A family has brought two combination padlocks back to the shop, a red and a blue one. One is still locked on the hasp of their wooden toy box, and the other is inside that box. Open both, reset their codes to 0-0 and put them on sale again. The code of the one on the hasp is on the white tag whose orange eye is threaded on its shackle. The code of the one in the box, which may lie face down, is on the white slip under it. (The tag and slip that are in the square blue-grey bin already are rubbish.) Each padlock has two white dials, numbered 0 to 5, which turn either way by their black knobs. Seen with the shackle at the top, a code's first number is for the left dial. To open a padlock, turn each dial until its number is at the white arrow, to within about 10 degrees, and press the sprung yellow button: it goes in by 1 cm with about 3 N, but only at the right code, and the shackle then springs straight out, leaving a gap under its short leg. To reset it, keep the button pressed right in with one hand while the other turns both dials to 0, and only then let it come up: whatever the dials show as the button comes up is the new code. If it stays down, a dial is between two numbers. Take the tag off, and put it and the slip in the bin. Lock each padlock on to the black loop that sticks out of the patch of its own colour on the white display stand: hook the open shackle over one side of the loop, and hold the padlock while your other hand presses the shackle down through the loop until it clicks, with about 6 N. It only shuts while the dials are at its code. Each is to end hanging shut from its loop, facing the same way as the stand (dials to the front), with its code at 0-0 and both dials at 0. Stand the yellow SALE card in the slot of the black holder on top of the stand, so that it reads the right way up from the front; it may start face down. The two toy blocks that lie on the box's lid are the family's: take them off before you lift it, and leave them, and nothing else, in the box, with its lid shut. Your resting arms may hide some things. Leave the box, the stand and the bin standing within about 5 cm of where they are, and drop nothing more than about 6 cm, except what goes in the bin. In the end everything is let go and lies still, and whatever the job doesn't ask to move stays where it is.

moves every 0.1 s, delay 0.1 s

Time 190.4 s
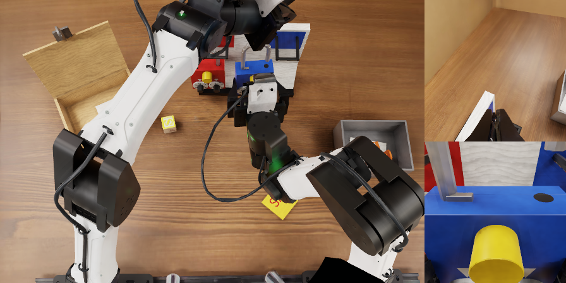C571 R522695356493518598600498507076 L535654363581546537542499409000

R495496516502500503490
R496496513502500503490
R497499509501501502490
R497502505
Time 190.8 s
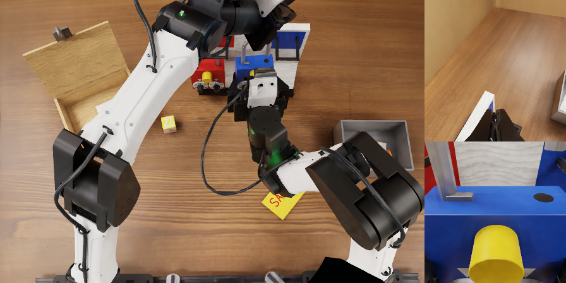C571 R522695358493518598600498508076 L535654363581546537542499409000

R498503504500501501490
R498502504
R497500504
R498500504
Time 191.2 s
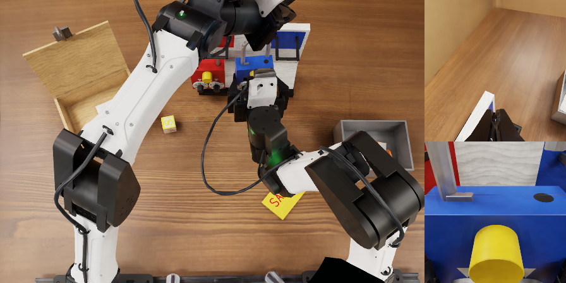C571 R522696358493519598600498508076 L535654363581546537542499409000

R498500504
R497500504
R497500504
R497499504
R498497504
R499495503
R499497502
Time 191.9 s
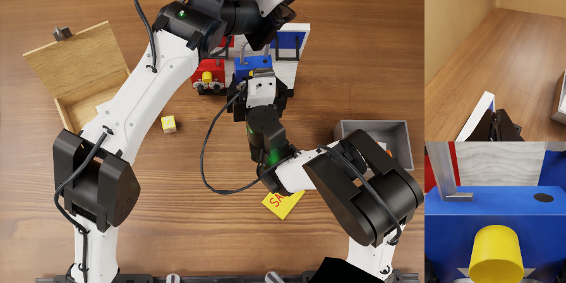C571 R521697358493519598600499508076 L535654363581546537542499409000

hold
hold
hold
hold
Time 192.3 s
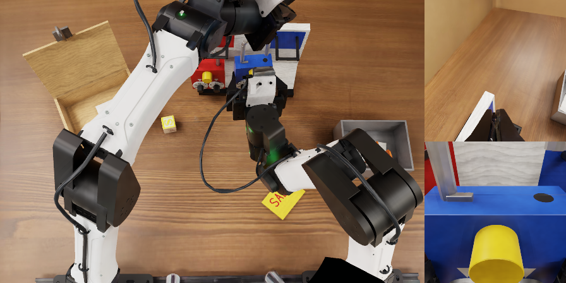C571 R521696359494518598600499507076 L535654363581546537542499409000

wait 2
R503500501
R505500502500501500490
R509500504500502500490
R515501506500503500490
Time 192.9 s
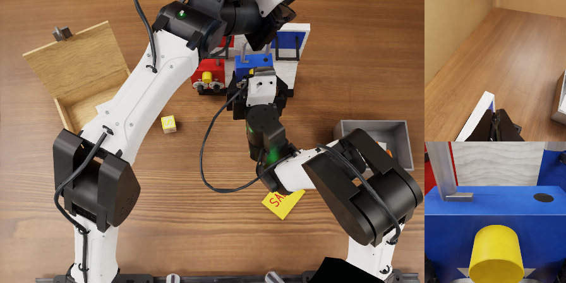C571 R522696359494518598600499506076 L535654363581546537542499409000

R518501507500504500490
R517501506499504500490
R513501504
R511501503499502500490
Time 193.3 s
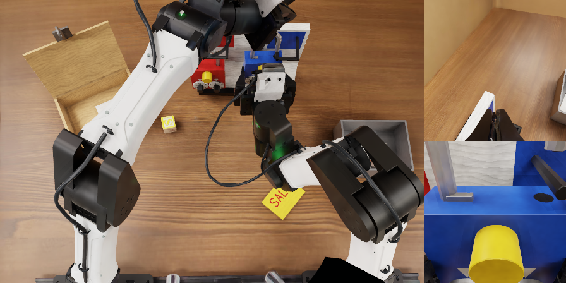C571 R527696361499518598600500501076 L535654363581546537542499409000

R510501503
R509501503499502500490
R508501502
R507501502
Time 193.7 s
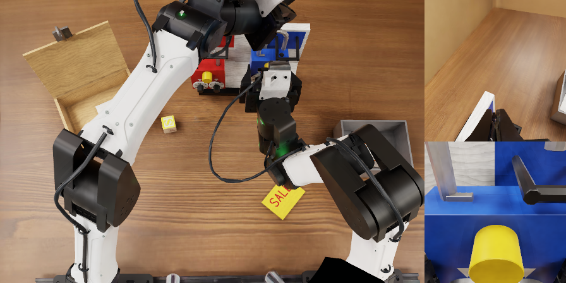C571 R530696362501518598600500499076 L535654363581546537542499409000

R508501502499501499490
R506501501
R503500500
hold
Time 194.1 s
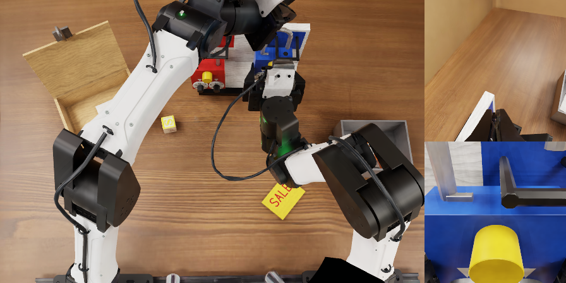C571 R532696363503518598600500497076 L535654363581546537542499409000

hold
hold
hold
hold
hold
